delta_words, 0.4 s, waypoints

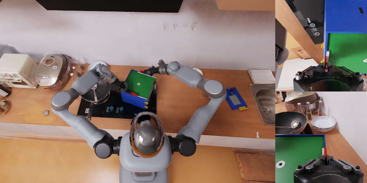R 19 1019 772, -77 55 31, 38 0 93, 6. L -71 1023 560, 70 65 -28, 37 0 93, 6. Camera 1257, -2 87 49, 100 2 0

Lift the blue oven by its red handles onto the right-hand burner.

R down 15 near 2 tipright 1 close 6 L left 1 down 14 near 2 tipleft 1 close 6
